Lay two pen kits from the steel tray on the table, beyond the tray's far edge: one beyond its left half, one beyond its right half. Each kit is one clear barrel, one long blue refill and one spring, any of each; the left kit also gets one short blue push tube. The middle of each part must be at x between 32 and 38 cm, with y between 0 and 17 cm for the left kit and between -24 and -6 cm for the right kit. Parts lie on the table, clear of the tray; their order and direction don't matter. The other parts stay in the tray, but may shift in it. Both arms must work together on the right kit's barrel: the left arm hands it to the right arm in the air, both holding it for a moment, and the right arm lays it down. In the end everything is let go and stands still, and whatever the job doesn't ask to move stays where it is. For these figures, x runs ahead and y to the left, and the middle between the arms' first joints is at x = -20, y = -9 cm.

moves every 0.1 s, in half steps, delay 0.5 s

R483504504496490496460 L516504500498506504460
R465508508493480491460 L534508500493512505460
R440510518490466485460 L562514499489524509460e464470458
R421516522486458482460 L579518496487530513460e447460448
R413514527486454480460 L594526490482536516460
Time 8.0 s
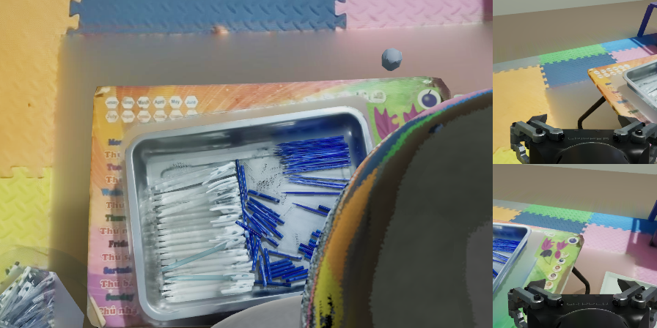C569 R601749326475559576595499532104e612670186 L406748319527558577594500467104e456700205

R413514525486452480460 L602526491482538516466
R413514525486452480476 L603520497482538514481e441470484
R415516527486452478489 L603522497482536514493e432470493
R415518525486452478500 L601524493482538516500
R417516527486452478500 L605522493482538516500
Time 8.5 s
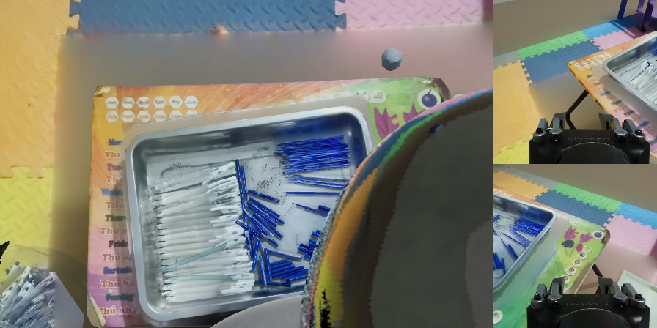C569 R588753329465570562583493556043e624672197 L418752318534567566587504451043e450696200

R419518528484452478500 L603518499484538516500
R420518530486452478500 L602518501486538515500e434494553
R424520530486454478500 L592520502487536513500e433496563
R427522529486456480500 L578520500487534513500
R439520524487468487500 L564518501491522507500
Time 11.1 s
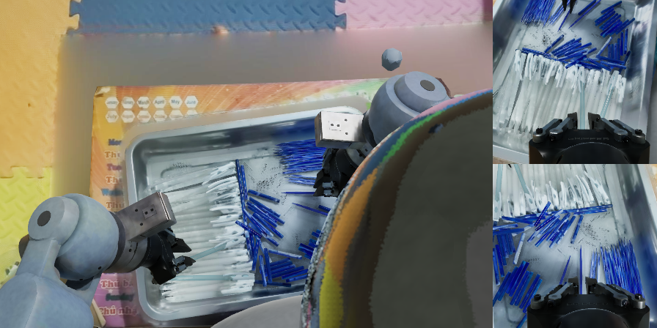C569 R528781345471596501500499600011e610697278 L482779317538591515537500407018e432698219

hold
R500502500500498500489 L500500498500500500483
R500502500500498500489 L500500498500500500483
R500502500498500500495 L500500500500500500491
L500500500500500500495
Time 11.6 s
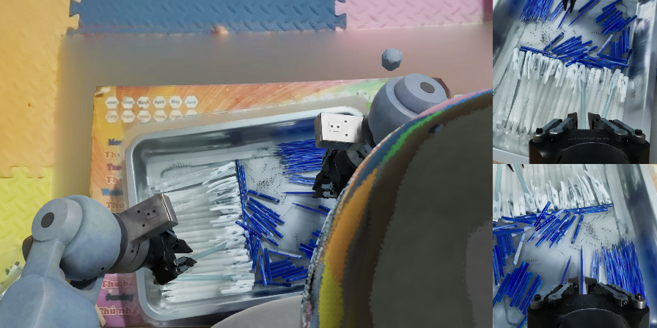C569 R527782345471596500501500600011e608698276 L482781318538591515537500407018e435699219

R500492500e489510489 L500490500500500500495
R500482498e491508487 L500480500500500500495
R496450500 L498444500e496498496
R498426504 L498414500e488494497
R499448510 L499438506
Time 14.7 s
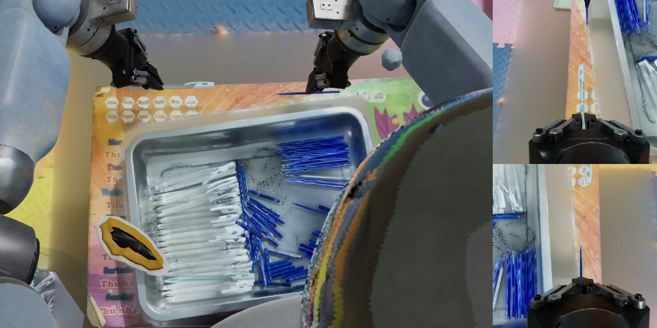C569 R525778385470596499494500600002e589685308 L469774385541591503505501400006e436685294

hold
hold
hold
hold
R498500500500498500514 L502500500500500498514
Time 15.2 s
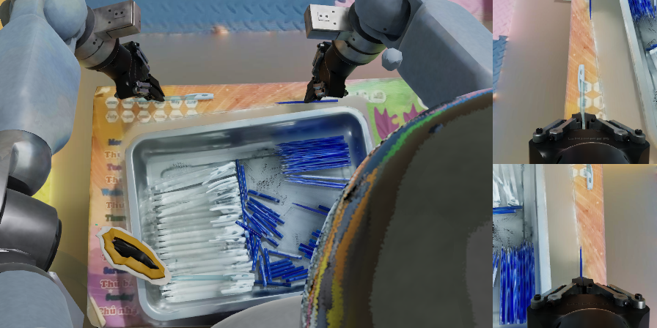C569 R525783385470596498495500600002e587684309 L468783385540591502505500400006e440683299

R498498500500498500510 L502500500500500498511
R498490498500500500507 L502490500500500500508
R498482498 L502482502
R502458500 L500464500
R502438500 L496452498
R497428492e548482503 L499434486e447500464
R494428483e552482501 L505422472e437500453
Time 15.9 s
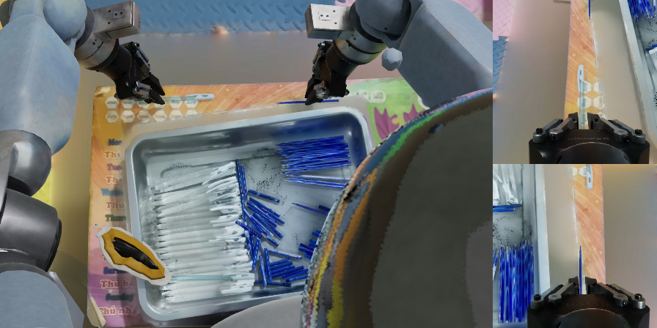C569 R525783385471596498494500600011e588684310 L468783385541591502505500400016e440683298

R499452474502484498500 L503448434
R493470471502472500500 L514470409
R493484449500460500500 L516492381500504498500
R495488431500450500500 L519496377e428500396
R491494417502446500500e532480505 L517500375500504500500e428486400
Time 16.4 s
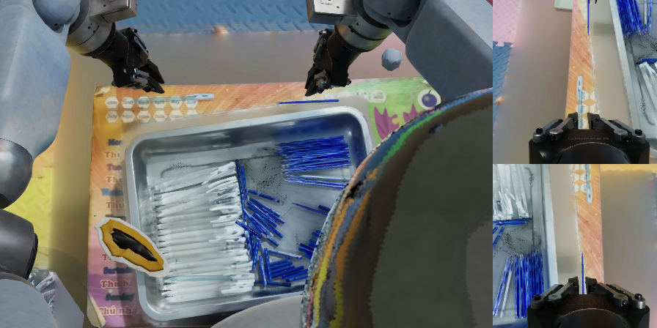C569 R525770383470596498495501600011e594682310 L469771384541591502507499400016e433684293

R489498410502444498500e531478507 L514504371500506502500
R493506413502444498500 L520504369500506500500
R489510416500446500500 L518504371
R497516437500460498500 L517512373
R497516455500472498500e505480515 L517522373500504498500e463468414
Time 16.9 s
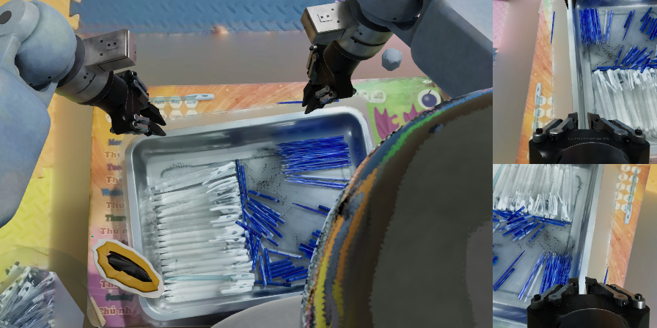C569 R523764370472595489463500593011e600680310 L471765360541591503506500400016e417686271

R493526451500486500500e511484509 L514532383e474472425
R498538445 L511540395
R500544444 L510534425
R497540453 L503524450
R500522478 L498512480
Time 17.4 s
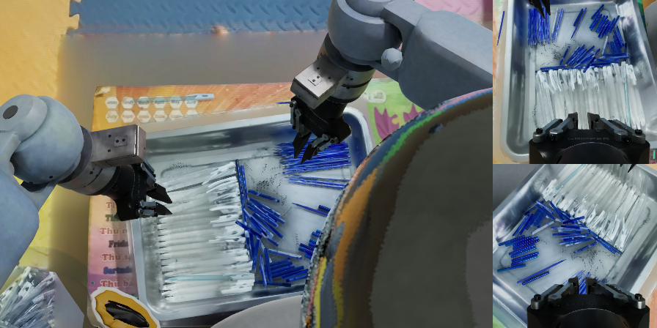C569 R520767351479596479428500569011e604677310 L475767329541591503504501400016e406682248

R503508492e501492506 L497504492
R504500502e503490508 L496500500
R508500505
R506500503
R504500500
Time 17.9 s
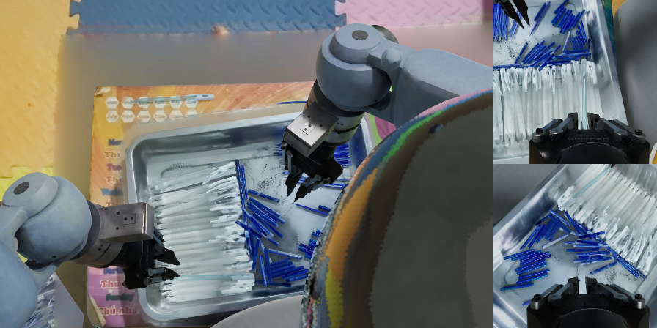C569 R518775339480596478425500566011e606678309 L478774310541591501502500400016e403678235

hold
hold
hold
R495516491 L508516499
R490530485 L518530500
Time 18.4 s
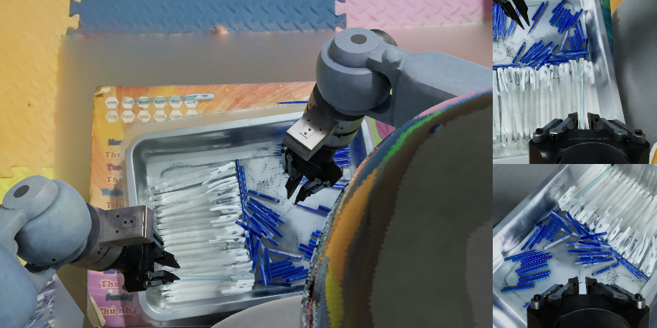C569 R518776339480596478425499566011e606677309 L477774310541591501502500400016e403678234

R488534483 L521532496
R491528491 L512526501
R496520498 L506518503
R496512498 L504510500
R496506500500500500489e497492510 L502504502500500500484
R496504500500500500489e497490512 L502502502500500500484
R500502500500500500495 L504500500500500500492
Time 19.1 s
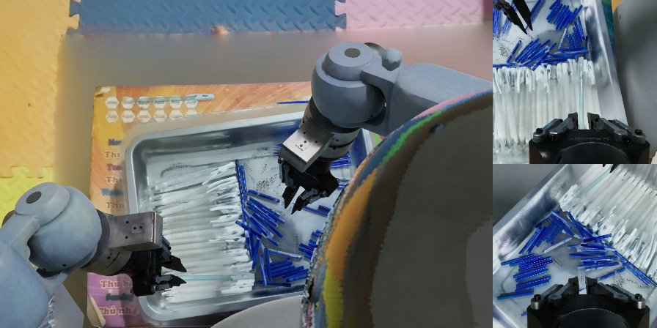C569 R517781337481596478425500566011e605679308 L479779309541591501502501400016e405680234

L504500500500500500495
R500492502 L504492500500500500495
R500482502 L502480500500500500495
R498452502 L502444500
R496428502 L500412502
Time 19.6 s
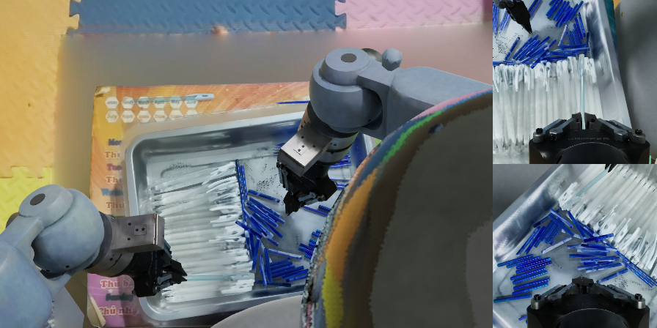C569 R517783336481596478425500566002e604678309 L480781309541591501502500400007e406681235

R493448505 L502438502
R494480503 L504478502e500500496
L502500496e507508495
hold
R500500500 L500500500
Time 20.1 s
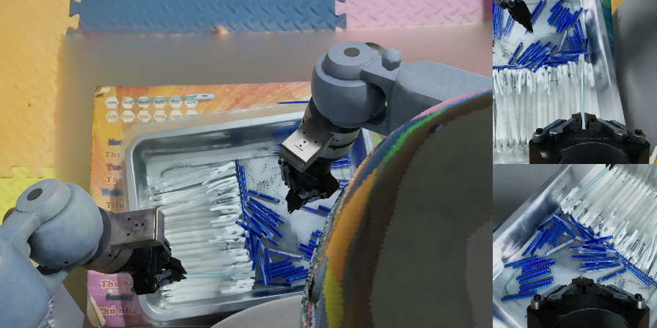C569 R518777336481596478426501567002e606677310 L480774309541591501503500400004e404680235

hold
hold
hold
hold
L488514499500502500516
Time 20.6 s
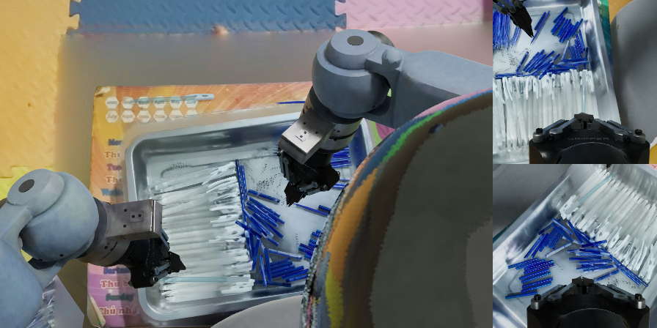C569 R517772337480596478425500566002e607675310 L480769310541591502502501400000e403678234

L476526497500502500516
L470530497500502502514
L472526495
L484516496
L492508495
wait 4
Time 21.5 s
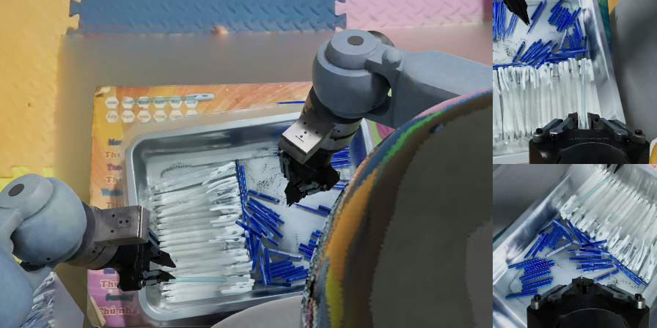C569 R517772336480596478425500566002e608675310 L476774309541591501500501400016e403678234

hold
L510516499
L518530498
L520530500
L512524503
L506516505
L504510502
L502504504500500498485
L502500504500500498485
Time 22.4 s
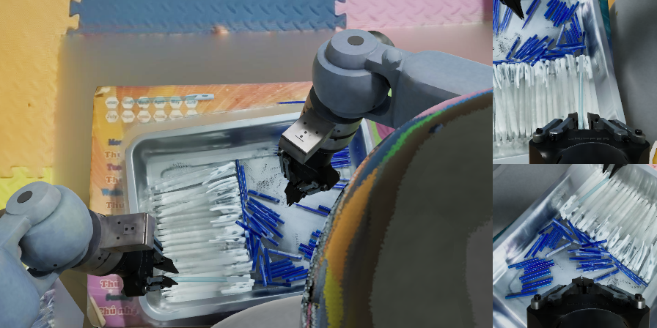C569 R517773337480596478425500566002e608675310 L477778308540591501500501400016e404679233

L500500504500500500489
L498502504500500500495
L500492504500500500495
L500482502500500500495
L500442502
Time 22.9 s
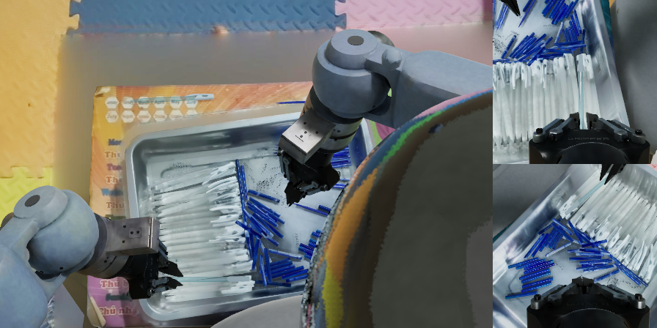C569 R517773337480596478425500566002e608675310 L478781308541591500500501400010e406681234

L502410502
L504436504
L506476503e501500494
L504498496e507506495
L504498498
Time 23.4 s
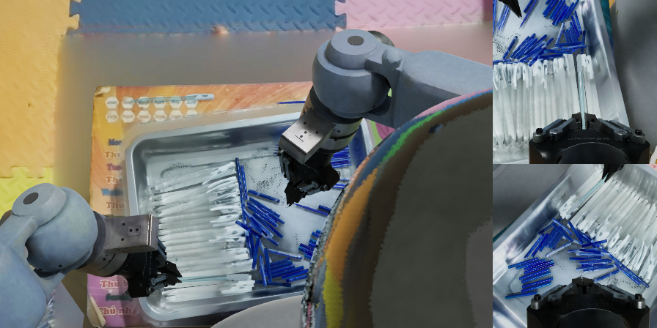C569 R517773337480596478425500566002e608675310 L478778308541591500500500400007e405681234

hold
hold
hold
hold
hold
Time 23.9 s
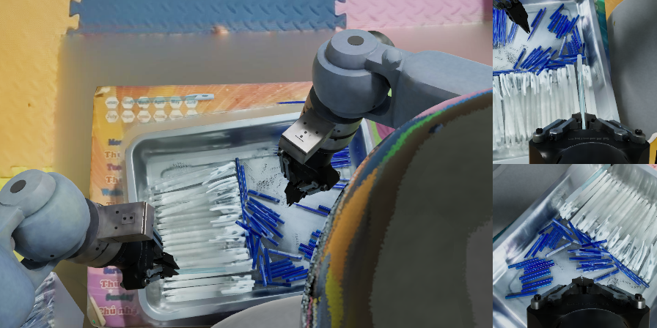C569 R517773337480596478425500566002e608675310 L478769309541591500500500400007e403678234

R512488521500508500499 L505494511
R525478545500518500499 L508488523
R544468579500528498499 L516482542500498500495
R551466592500534498499 L519478552
R551472592502536500499 L525474567502498500495
R546482579500536500499 L530474576
R551490590500542500499e511482507 L536478578502498500495
R557492609500550500499e507482509 L536480580
R569500612500554496499 L538484578500496500495
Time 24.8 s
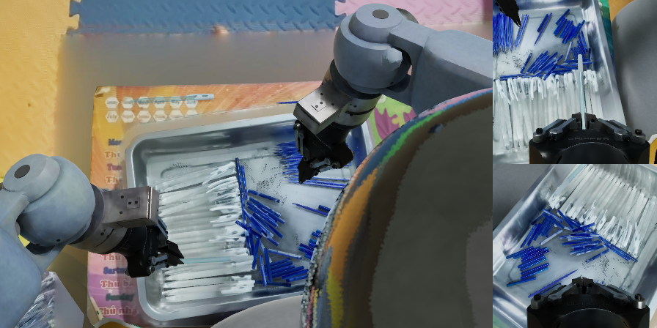C569 R523768347477595481435500576002e611673311 L480766314541591500500500400007e404680238

R562508603500552498499 L540488579
R539516568500538500499 L542492575e532508580
R522522542500526500499 L542492577502498502495e532500580
R510546521498512500499 L540494575
R508566519 L541494571500498500495
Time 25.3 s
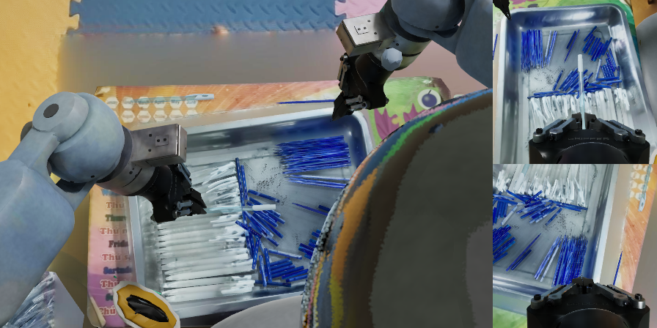C569 R536764371472595491469500595002e614669312 L488761331541591501502500400007e412687253

R507572509 L532496560
R506570501 L525496551
R502548496 L517498534500498502495e510488537
R500528496 L512498523e501486528
R498510500 L501500512
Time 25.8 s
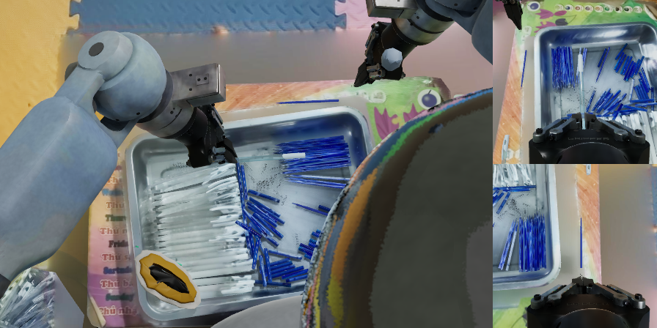C569 R544771386470595499494499600002e610671312 L500759350541591502504501400007e421689271

R496504498 L499500506
R494502497
R496502498
R496502498
R496502498
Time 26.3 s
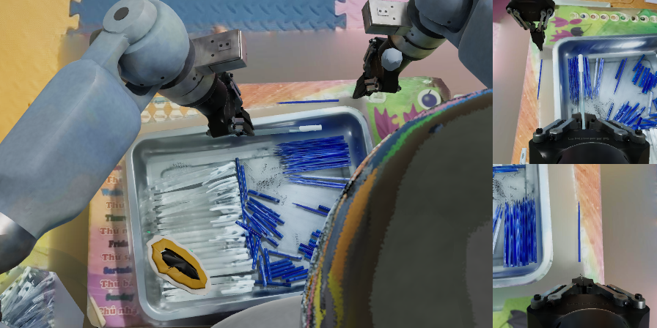C569 R545783387471596498495500600002e603674313 L505758359541591502505500400007e426688280

hold
hold
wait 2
R500498500500500500514
R500498500500500500510
R500490500500500500507
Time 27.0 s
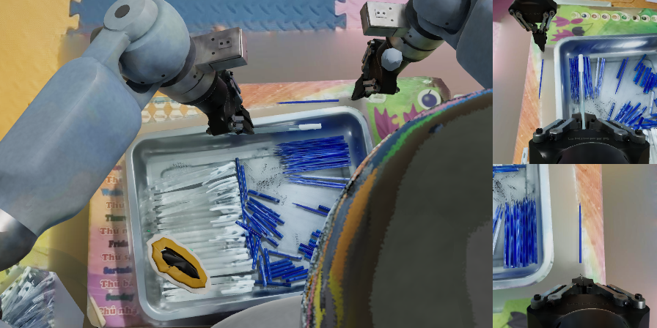C569 R545783386471596498494500600002e603674313 L505758359541591502505500400007e426688281

R502482500
R502462500
R502446502
R488418495502500502510
R480400484502500502510
R452404459501498508508
R430418438501498512500
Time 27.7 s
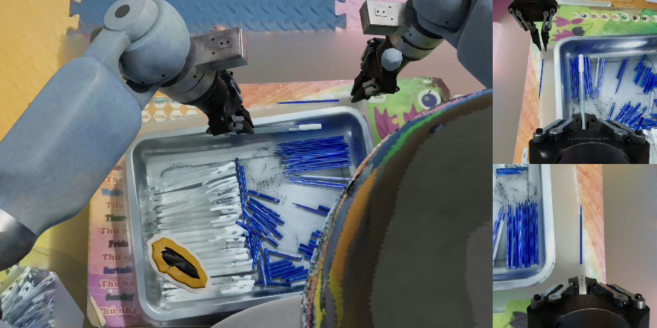C569 R545781386471596498494501600011e605674313 L505758359541591502505500400007e426688281

R422436419501496512500
R420442417501496512500
R422452423499498512500
R427462432501498512500e501528474
R446484456501498506500e492528481
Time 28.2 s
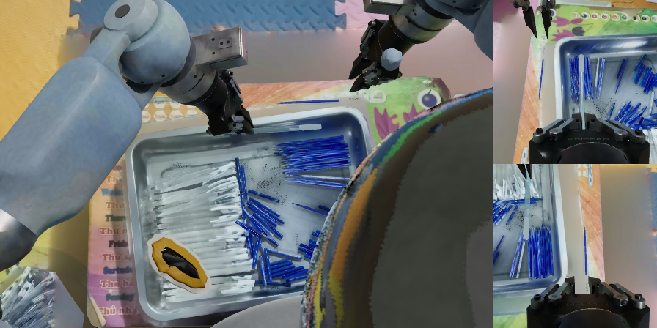C569 R540761381469595498496500600021e615670310 L505758359541591502505500400007e426688281

R458504476
R477504492
R494502497
hold
hold
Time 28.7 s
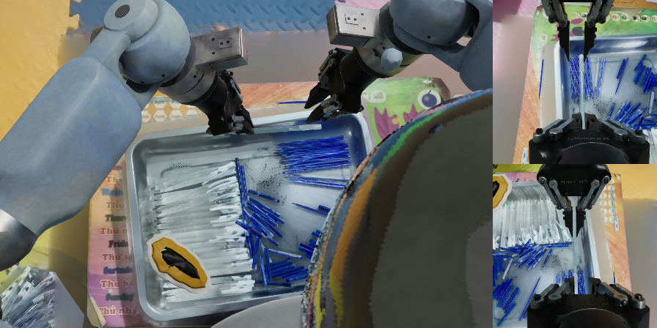C569 R521750363460592498494500600021e619673304 L505758359541591502505500400007e426688281

R498510502
R494520501
R490528499
R490530499
R492524499
R494518499
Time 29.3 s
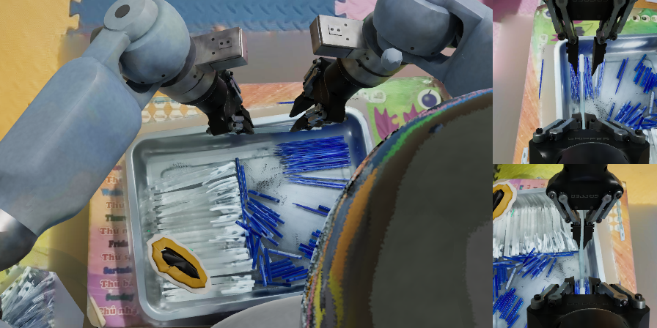C569 R517751361460591498494500600021e617676304 L505758359541591502505500400007e426688281

R496508502500500500479
R498504500500500500479
R500500500500500502488
R500500500500500502495
R500500500498500500495
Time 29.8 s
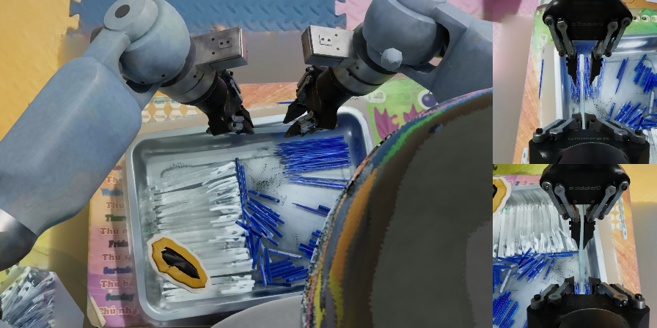C569 R515757361460591498494500600021e614678304 L505758359541591502505500400007e426688281

R500498500498500500495
hold
hold
hold
hold
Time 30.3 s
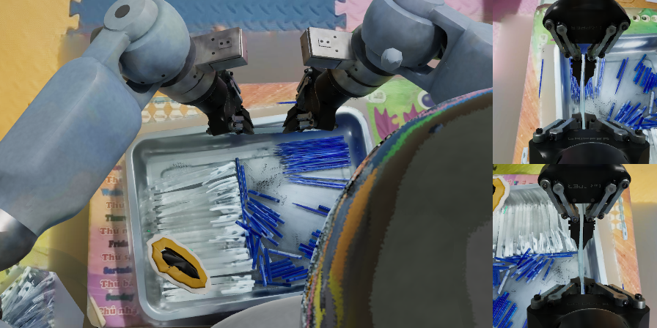C569 R515758361459591498494500600006e614678303 L505758359541591502506500400007e426688281

hold
hold
L500500500500500500514
L500500500500500500514
L500500500500500500511
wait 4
L494482495500500500492
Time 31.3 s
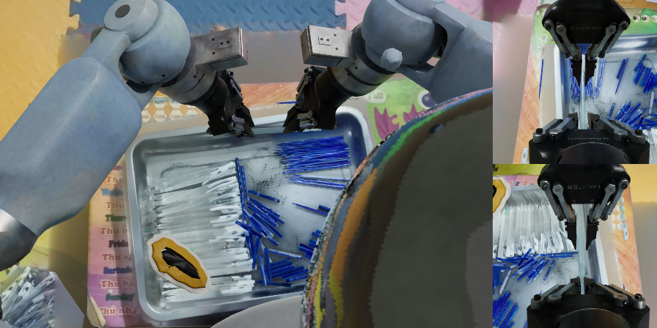C569 R515758361459591497494501600006e613678304 L505758359541591502505500400017e426688281

L489464493500500500492
R512506521 L506476483502512504494
R524510543 L527498473503522506500
R542518577 L562528446501538510500e514488536
R552522598 L580546430501548514500e529490547
R559534605 L573550437501542514500
R560546601 L551548451501534512500
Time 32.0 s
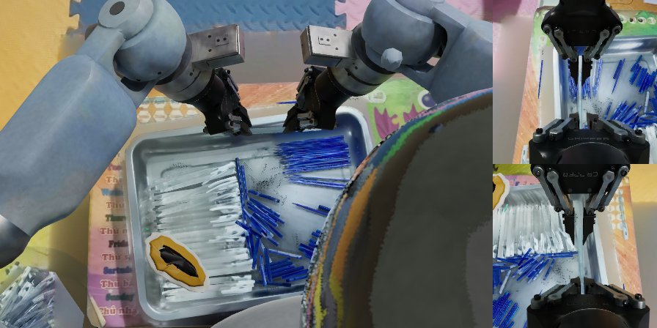C569 R515758361459591497494500600006e613678304 L504754358540592502504500400012e425687281

R543574567 L536558462501518506500
R532596540 L536568464e523516496
R519588510 L524568466e517514494
R514566501 L515556473
R508542499 L507530487
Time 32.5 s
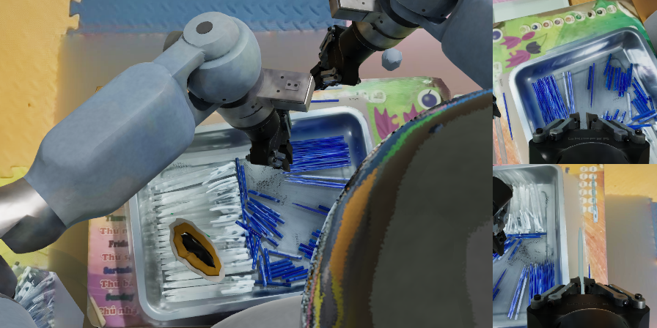C569 R525763382459591497493499600006e607675311 L519762345530595492472501404012e430686289

R504528496 L501514490
R504514498 L498504498
R502506496 L498502498
L498502498
L498502498
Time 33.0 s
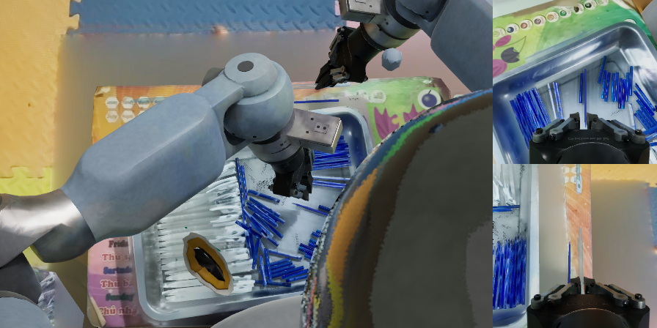C569 R529780390459591498494500600006e594676315 L526775339528596491467501406012e435689289

L498502498
R502502498 L500502498
hold
hold
hold
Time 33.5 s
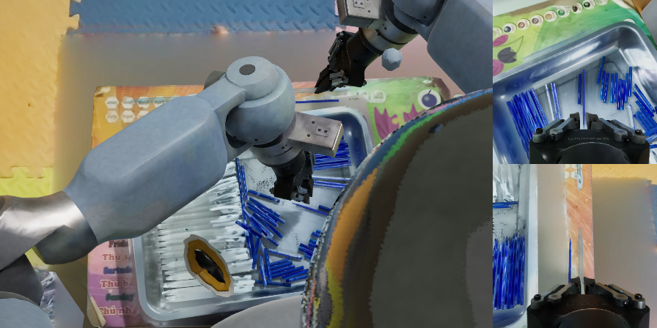C569 R529782390459591497494500600006e592676315 L526776338528596491467501406012e436689288

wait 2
R500500500500500500514 L507514495
R500500500500500500511 L511528491
R500490500500500500508 L511530489
R500482500 L505524494
R502460500 L502516498
R502438500 L500510500
R531418495502500502530 L502508500
R558408486502498502530 L502506500
R595424478502498500521 L502504500
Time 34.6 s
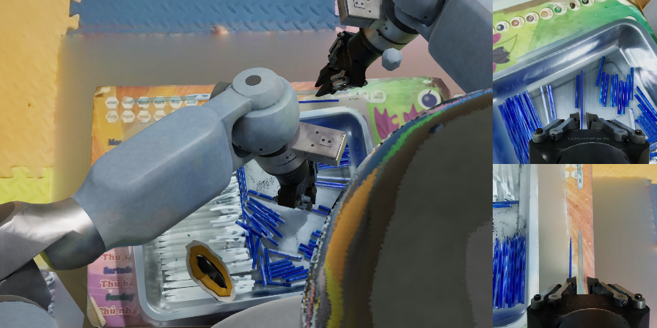C569 R530782390460591497494500600016e594676315 L527781337528596491467501406012e438691287

R605440473502498502505
R610454471
R605456473
R573466479
R548478487
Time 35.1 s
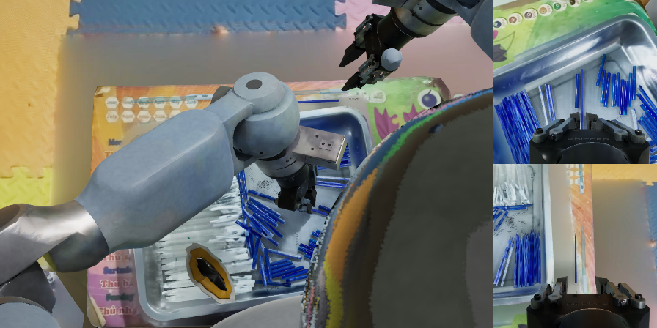C569 R541765387460592497495500600043e610672311 L528783337528596491467501406012e439692287

R513488491
R504494498
R496498500
R496498500
R496498500
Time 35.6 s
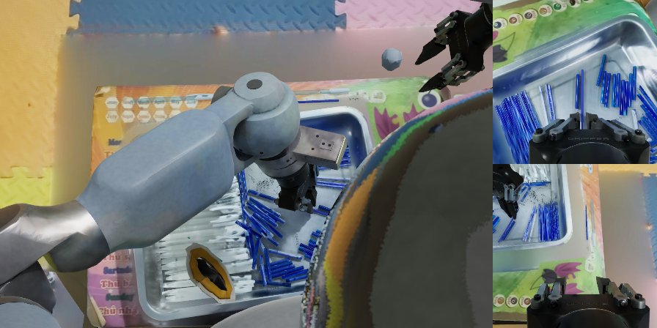C569 R566755381460591498495500600045e629666302 L528783337528596491467501406012e439692287

R496498500
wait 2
L500502500500498500489
L500502500500498500489
L500502500500498500495
hold
L500492500
L500482500
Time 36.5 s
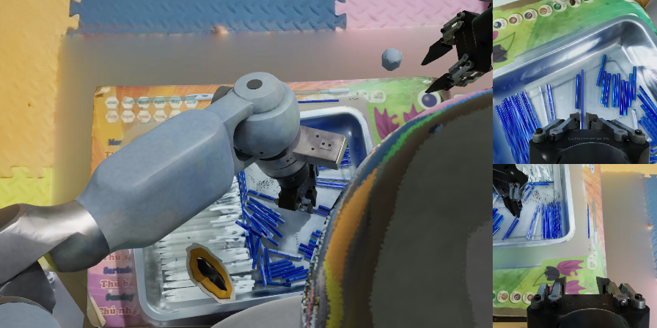C569 R568754381459591498494500600045e631665300 L528783337528596491467501406009e439692287

L500452500
L500426504
L503444510
L503476508
L500494500
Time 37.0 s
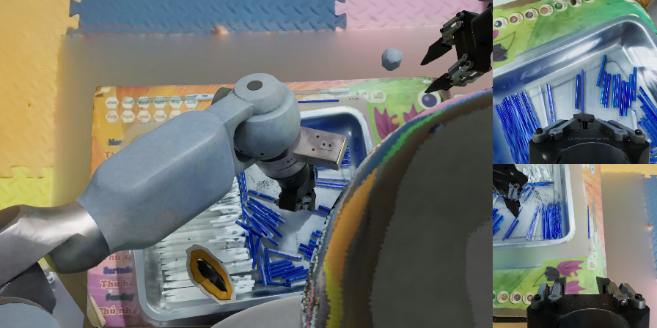C569 R567754381459591498494500600045e631665301 L528783336528596491468501405002e439691287

L500496500
L500496500
hold
hold
hold
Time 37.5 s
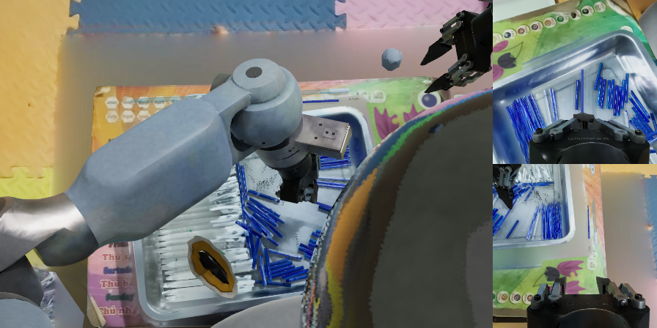C569 R567754381459591498494500600045e631665301 L528774337528596491468501405002e436689288

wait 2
L478492516500498500499
L458484532500494500499
L427472559500488500499
L410466569500486500499
L393470581502482502499
L393476581502482500499
L391486581500480500499
L389494581500478502499e471468511
L389500581500478502499e476468516
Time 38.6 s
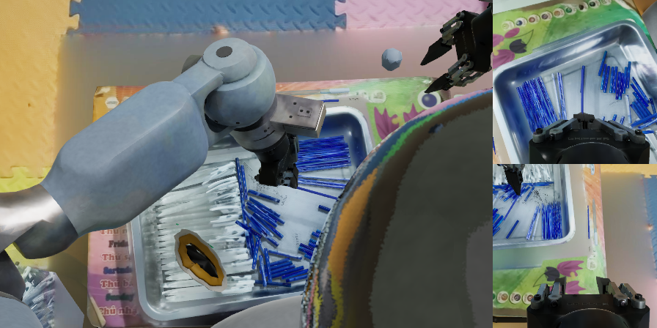C569 R567754381459591498494500600045e631665301 L518769344529595492473500404002e431686289

L387502583502478502499
L393512577500478500499
L398518574500476500499
L428552551500484502499
L461582530500494500499
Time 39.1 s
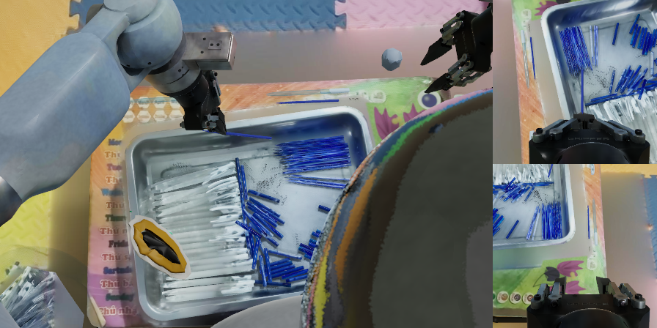C569 R567754381459591498494500600045e631665301 L491765363530595497489500401002e422679290

L485584506
L488570497
L494546495
L499532492
L498516496
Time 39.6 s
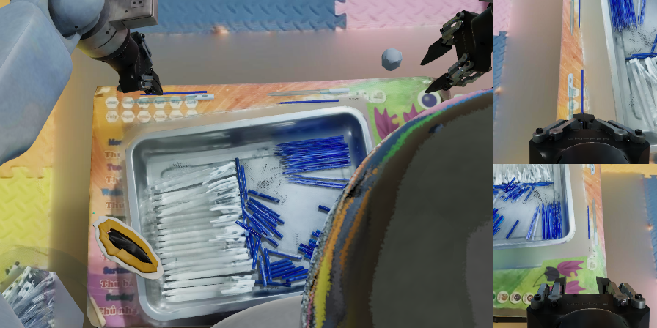C569 R567754381459591498494500600045e631665301 L469771381530595503505501400002e422676294

L500510496
L502506496
L500504496
L500504498
L500506496
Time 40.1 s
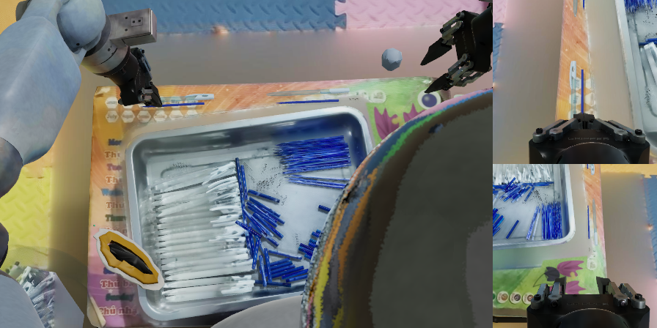C569 R567754381459591498494500600045e631665301 L467783381530595502506501400002e429678297

L500504496
hold
hold
hold
hold
L500500500500500500514
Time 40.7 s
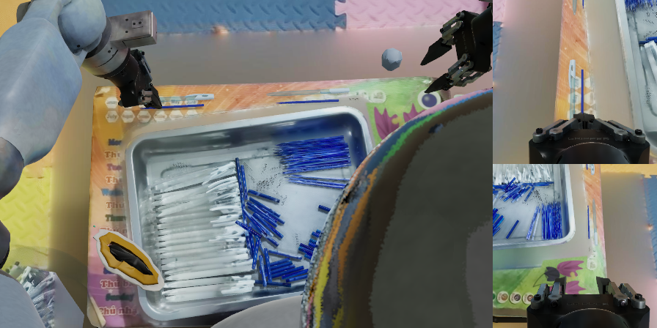C569 R567754381459591498494500600045e631665301 L467784381530595502506501400002e429678297

L500500500500500500509
L500490500500500500507
L500482500
L500456502
L500434502
L523416494502504500500
L546410481502508500500
